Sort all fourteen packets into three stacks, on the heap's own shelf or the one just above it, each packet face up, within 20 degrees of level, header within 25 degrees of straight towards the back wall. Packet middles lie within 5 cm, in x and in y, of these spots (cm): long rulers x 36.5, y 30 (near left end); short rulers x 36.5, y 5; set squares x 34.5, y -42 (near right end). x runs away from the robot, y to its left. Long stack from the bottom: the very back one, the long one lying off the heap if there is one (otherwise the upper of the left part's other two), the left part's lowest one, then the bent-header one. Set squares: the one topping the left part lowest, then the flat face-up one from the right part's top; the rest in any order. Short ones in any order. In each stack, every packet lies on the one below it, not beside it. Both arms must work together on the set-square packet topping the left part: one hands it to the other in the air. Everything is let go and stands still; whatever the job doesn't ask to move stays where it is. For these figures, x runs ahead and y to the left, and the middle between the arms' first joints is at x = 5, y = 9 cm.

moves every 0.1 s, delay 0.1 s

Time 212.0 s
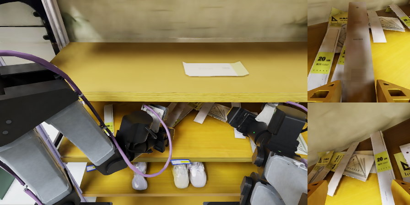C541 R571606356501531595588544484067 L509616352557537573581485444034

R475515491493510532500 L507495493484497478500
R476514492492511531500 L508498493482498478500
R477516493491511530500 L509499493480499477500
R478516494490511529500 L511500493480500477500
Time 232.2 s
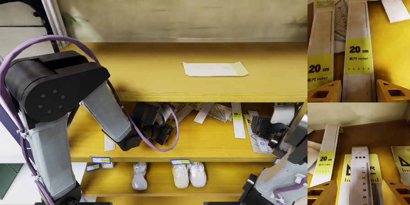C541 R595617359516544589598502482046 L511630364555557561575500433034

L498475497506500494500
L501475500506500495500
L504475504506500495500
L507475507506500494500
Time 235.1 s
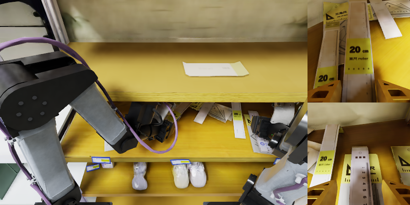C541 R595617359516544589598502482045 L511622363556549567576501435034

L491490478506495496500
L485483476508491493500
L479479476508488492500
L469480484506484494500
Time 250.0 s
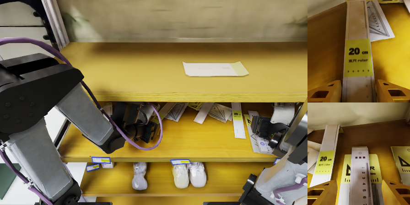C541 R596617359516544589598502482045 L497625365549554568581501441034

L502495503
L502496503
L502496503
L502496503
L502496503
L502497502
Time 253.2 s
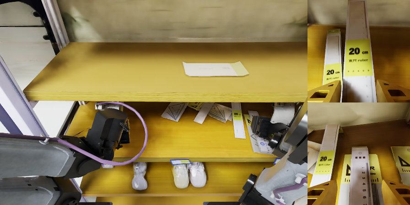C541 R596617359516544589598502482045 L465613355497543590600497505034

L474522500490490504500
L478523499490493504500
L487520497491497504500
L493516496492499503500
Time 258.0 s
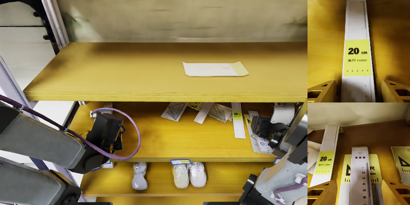C541 R596617359516544589598502482045 L456628354486558580599501517046

L500478500505499501500
L499475501505499502500
L498475501505498503500
L499473501505498504500
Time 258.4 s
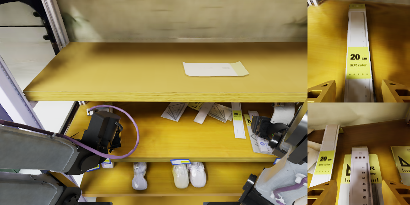C541 R596617359516544589598502482045 L455623354487554583599499517046

L500478502504499504500
L499484502503498504500
L512485499506503505510
L527480496511507505510
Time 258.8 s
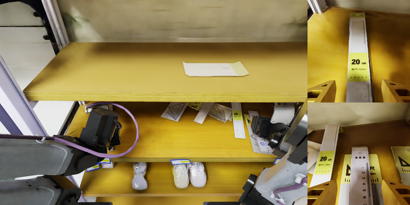C541 R596617359516544589598502482045 L456619353487552584599499516048

L530477496513508504506
L531476502513507501500
L532478508511506500500
L538479511510508499500
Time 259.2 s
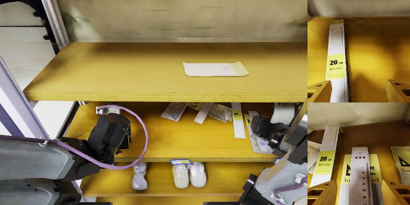C541 R596617359516544589598502482045 L466616352497546589600501503056

L544480513509508498500
L549476514510507496500
L553474514510506495500
L538476511509503495500
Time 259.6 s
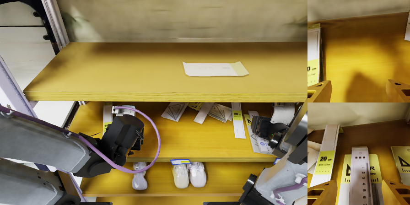C541 R596617359516544589598502482045 L478617353505545589600504492056

L537480510508502496500
L538484508508501496500
L548487507507502497500
L536486507507501496500
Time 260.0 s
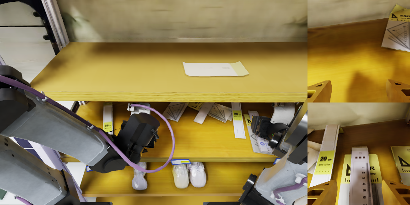C541 R596617359516544589598502482045 L488615354510543590599504487056

L536485508507500495500
L538488509506500495500
L548491509506502496500
L550491509506503495500
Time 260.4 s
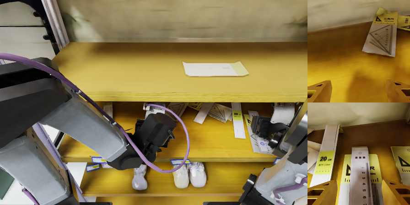C541 R596617359516544589598502482045 L501616356515541590598504481056

L550490509506503495500
L550490508506503496500
L537490506506502496500
L537492505505502497500
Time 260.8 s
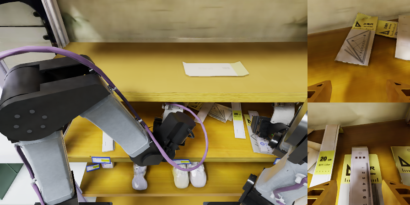C541 R596617359516544589598502482045 L516616359521539590597502477056

L540494504505503498500
L550495505506504498500
L538495502505503498500
L533500507503503499500
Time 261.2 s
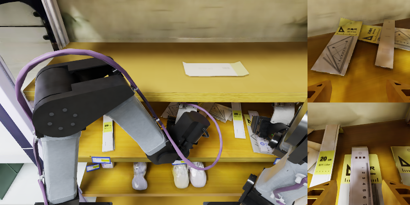C541 R596617359516544589598502482045 L527616360525537590596502473056

L530504510502503499500
L534507513501503499500
L528507509501504499500
L522506508500503499500
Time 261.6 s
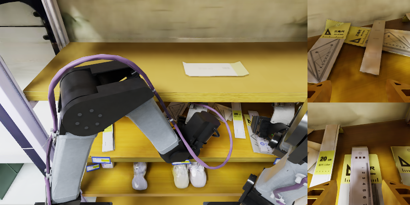C541 R596617359516544589598502482045 L535619363527537589595502470056

L518506510
L517507512500502499500
L514508512
L512507510500502500500
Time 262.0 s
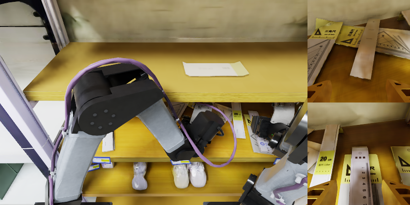C541 R596617359516544589598502482045 L539621365529538588595502468056

L512504508
L512504508
L511505508500502499500
L510506509
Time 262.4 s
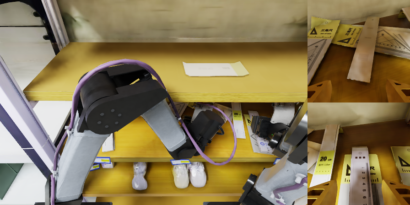C541 R596617359516544589598502482045 L540623366529539587594502467056

L509504508
L509502506
L509501505
L509500505
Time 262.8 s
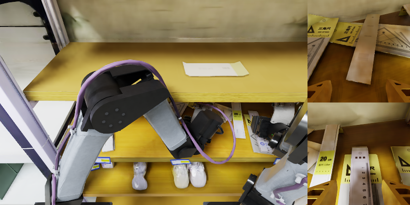C541 R596617359516544589598502482045 L540624367530540587594502467056

L508500504
L506499504
L503498502
L502498502
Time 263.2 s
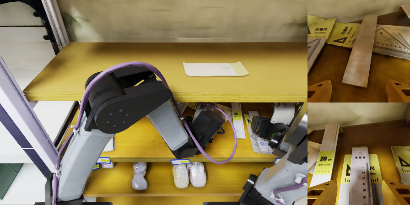C541 R596617359516544589598502482045 L542625368530539587594502466056

L502498501
hold
hold
hold
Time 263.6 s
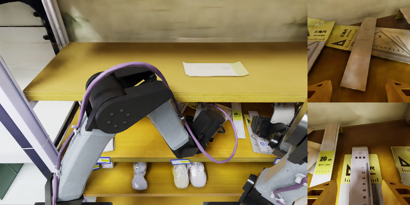C541 R596617359516544589598502482045 L543624369531538587594501466056

hold
L500502507
L501502514499499500500
L501501513
L502503512500499501500
L502507508
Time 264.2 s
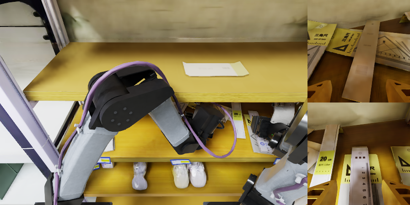C541 R596617359516544589598502482045 L543624373530537588595500468056

L502510507499499502500
L500508506
L500507503
L499508500
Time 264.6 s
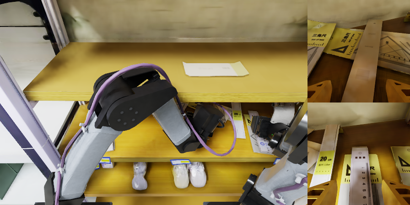C541 R596617359516544589598502482045 L544626375529538588595501468056

L499509499
L499509499
L500508499
L500505500
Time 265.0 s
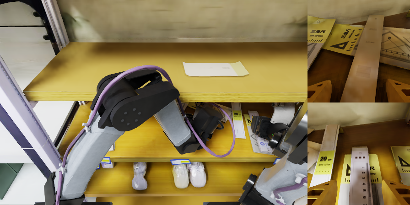C541 R596617359516544589598502482045 L543629375528539588595502468056

L500503500
hold
hold
hold
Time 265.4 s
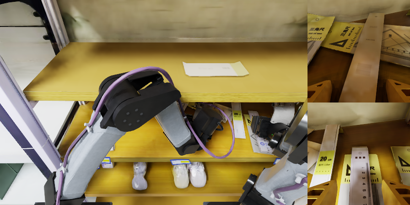C541 R596617359516544589598502482045 L543630375528539588595502468056

hold
hold
L500500499500500500470
L500500499500500500471
L499501499500500500484
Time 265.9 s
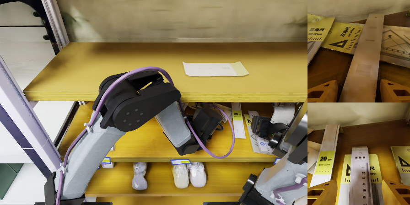C541 R596617359516544589598502482045 L544629375529538588595502468040

L499500500500500500489
L499500500500500500489
L499500500500500500489
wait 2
L499499500
L499498500
L497497494
L495497489
L493496484
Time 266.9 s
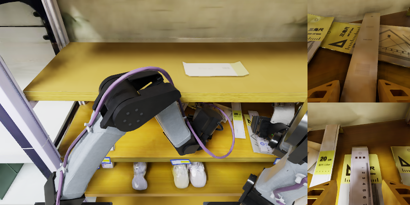C541 R596617359516544589598502482045 L544630375529538588595501468038

L493495481
L492495484
L495490487502499501490
L497485490505499500490
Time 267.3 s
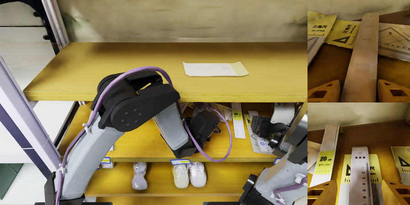C541 R596617359516544589598502482045 L542630373530537588595500468037

L497480491507499499490
L498476492508499499490
L500476494507499499490
L501477495506499498490
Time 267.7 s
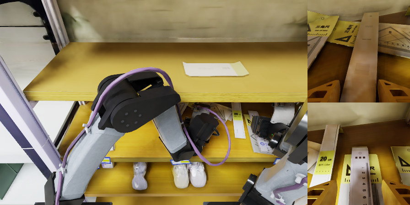C541 R596617359516544589598502482045 L541629372529535589595501468037

L501479496505499498490
L501480495504499499490
L500482495503499499490
L500482495503499499490
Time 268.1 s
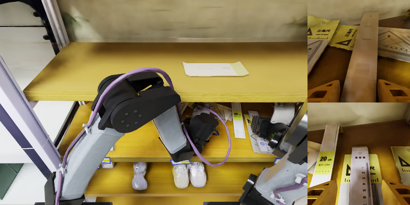C541 R596617359516544589598502482045 L541628372530533590595502468037

L501484496503499499490
L501488498
L500494499
hold
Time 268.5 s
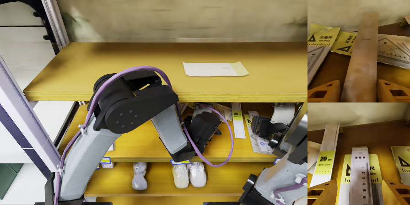C541 R596617359516544589598502482045 L541624371529530591595502469037

hold
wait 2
L500498497499500499490
L499495495499500498490
L499491491498500496490
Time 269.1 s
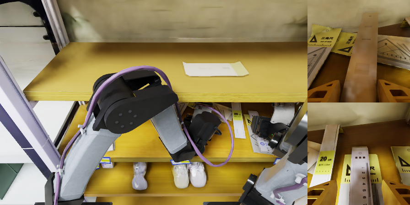C541 R596617359516544589598502482045 L541623371529529591595502469037

L498490489498500495490
L495489485496500492490
L493490482494499490490
L490492481492499487490
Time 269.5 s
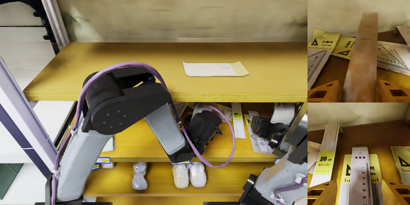C541 R596617359516544589598502482045 L541617367532527591595495468037

L490494481490499485490
L488500482488499484490
L488505483486500483490
L489509484484501482490
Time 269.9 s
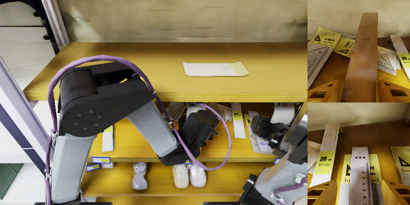C541 R596617359516544589598502482045 L537612361535527590593478470037

L491512484483502480490
R487499493502502505522 L493513485482503480490
R473498486505504511522 L495513486481503481490
R471498484505505512512 L498511490484503485490
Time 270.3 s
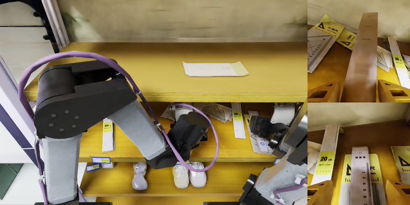C541 R594616358516543589598503481061 L532612357539530587587457475037

R467498487505506517500 L497509490483503484490
R467500491503507523500 L495510488481502483490
R463502492501507528500 L492509486479502482490
R465503493500508531500 L491506487478502481490
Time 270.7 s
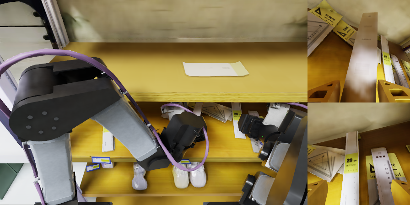C541 R583611356512535593597517481067 L531611353547532582577439481037

R468508491497508532500 L490505487477501481490
R470512489495509533500 L489506487476501482490
R472513488494509533500 L490507487475501482490
R473513489493508533500 L490509486475501483490
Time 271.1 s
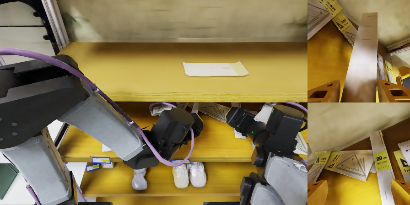C541 R570607356503533594589543483067 L528607349554534577561421492037

R474512491493509532500 L490511486474501483490
R474510493494509531500 L490511485474501483490
R473504495495509530500 L490511485474501483490
R476501498496510530500 L491510485474502483490
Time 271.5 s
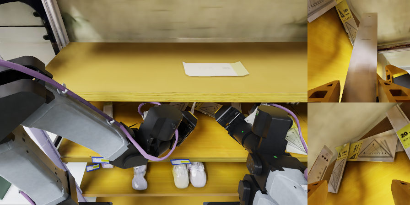C541 R558607354493535593573566481067 L525605345561535571543410509037

R477498499497511529500 L491509486475502484490
R477494501498512529500 L492509486475502484490
R477494500497512529500 L492508485474502483490
R478494501497513529500 L492507484474502483490
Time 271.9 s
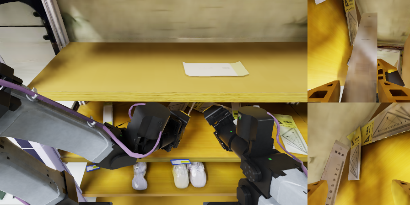C541 R546609353483537591552582476067 L521603342567535565524406526037

R480490501498514527500 L492506484474502483490
R483487502499514525500 L493506485476502485490
R489484504501514521500 L495507487479502489490
R493483505502513518500 L498510491484502494490
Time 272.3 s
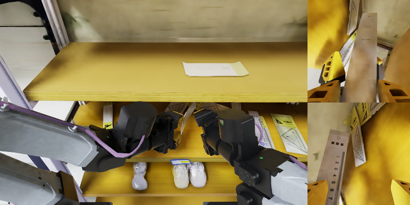C541 R537612350479542588533588466067 L519600338573532560507409541037

R494484505502511515500 L500513494488502498490
R494484504502509513500 L500514496491502501490
R495485504502508511500 L499514497493503502490
R495486504502507509500 L500514497494503503490
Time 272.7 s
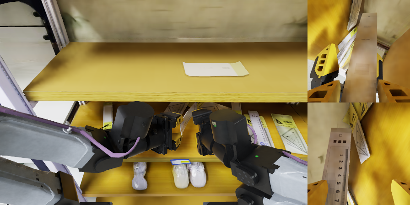C541 R533611350479542588517590461067 L518599337575532557500412548037

R495487504502507508500 L500513497494503503490
R494487503502506508500 L500512497495502503490
R495487504502506508500 L500510499496501502490
R498486505503506506500 L500507500
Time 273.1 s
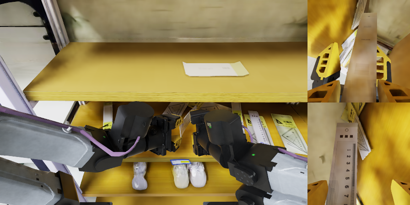C541 R530611349478543588511590459067 L518601336576535555502414551036

R500487505504505504500 L500504501
R501487505504504503500 L500502500
R502488505504504502500
R502488504504504502500
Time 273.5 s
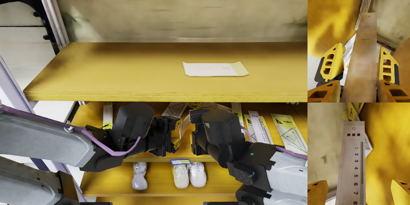C541 R530611349478543588508590458067 L518603336576537554503415553036

R502488504504503502500
R501489504503503502500
R500492503503502501500
R500495502
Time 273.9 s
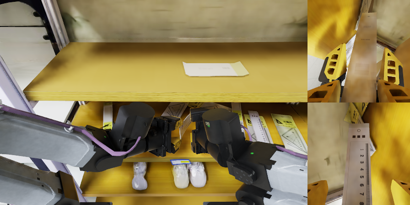C541 R530609350480541589506591460067 L518603336576537554503415553036

hold
hold
hold
hold
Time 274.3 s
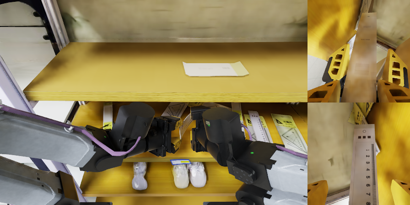C541 R530608350481539590505592461067 L518603336576537554503415553036

R498505502497502499500
R496508504495504499500
R496507504495504499500
R496504503497503500500
R496502503
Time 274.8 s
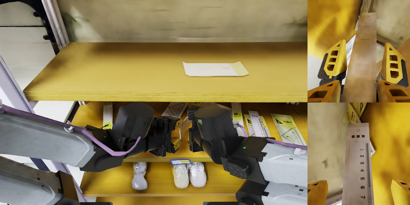C541 R529610351484544588507590456067 L518603336576537554503415553036

R496501503
R495501504
R494503504
R494501504
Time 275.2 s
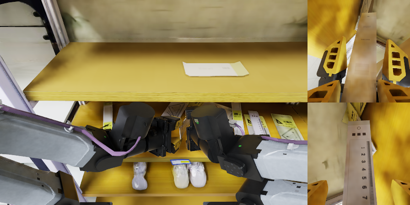C541 R527610352484544588505590456067 L518603336576537554503415553036

R496500503
hold
hold
hold
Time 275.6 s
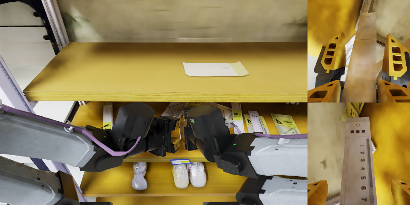C541 R526611353484544588505590456067 L518603336576537554503415553036

hold
R500502499
R500502499500500499460
R500502500500500499460
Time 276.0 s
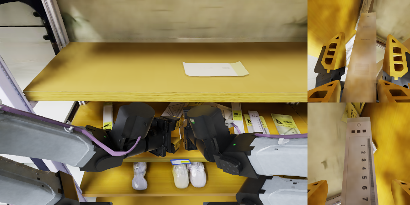C541 R526611353485544589505590456058 L518603336576537554503415553036

R501501500500500500478
R501501500500500500493
R501501499500500500493
R501501499500500500493
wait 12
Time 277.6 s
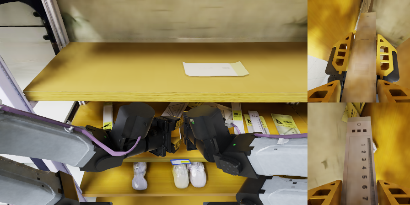C541 R526611353485544589505590457034 L518603336576537554504415553036

hold
hold
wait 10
L500500500500500500520
L500500500500500500520
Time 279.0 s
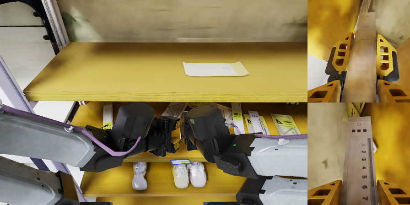C541 R526611353485543589505590457034 L518603336576537554504415553038

L500500500500500500514
R499498501
R499498501
R499498501
R499498501
R499498501
R504497499 L492503504
R508496497 L483505508
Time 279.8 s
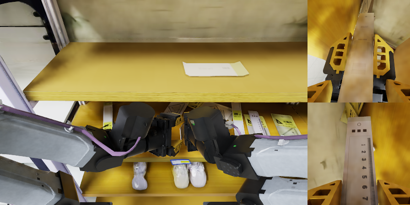C541 R526611352485544589505590456034 L518603336576537554503416553055

R517496498502498494490 L473501498504506501490
R526500499502497487490 L469494481508513501490
R526507499500496483490 L476490472509517501495
R526512496500493479490 L478492468511520504500
